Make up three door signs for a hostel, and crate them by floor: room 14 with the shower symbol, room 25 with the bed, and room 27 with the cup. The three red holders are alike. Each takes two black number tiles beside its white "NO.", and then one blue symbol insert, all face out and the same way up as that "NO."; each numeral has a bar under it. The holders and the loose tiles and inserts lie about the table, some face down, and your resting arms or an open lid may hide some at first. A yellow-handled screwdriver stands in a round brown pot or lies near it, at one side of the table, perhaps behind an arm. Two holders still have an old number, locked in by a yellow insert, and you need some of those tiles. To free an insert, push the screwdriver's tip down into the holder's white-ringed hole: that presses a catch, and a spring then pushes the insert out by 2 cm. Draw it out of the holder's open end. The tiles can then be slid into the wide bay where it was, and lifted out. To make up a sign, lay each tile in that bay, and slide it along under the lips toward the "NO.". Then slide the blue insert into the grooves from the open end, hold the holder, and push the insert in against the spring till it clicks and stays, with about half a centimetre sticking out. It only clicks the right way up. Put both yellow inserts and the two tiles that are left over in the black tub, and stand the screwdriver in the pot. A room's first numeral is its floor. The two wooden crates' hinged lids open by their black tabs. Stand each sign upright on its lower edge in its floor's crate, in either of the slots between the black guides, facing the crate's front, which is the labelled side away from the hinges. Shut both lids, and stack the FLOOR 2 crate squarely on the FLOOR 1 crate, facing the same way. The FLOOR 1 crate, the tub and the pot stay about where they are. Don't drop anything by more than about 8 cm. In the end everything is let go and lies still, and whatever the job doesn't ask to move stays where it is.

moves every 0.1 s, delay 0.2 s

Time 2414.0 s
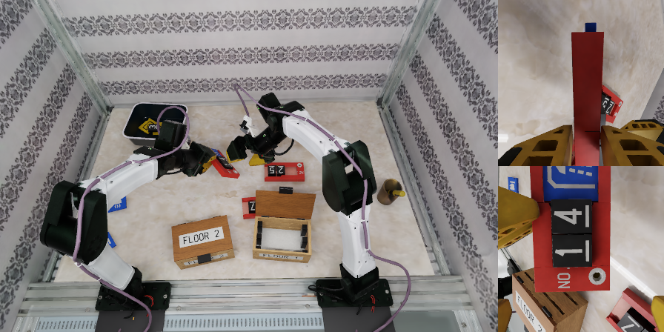C556 R488688375431571485563569535090 L467691381555570545554429545016

R499499494
R499497497
R500497499
hold
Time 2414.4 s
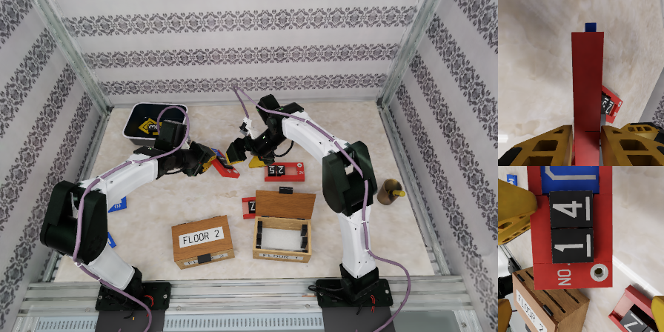C556 R488688373431571484564569534090 L467691381555570545554429545016

hold
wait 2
R493504502500501502500
R485506505500501504500
R485505504500501504500
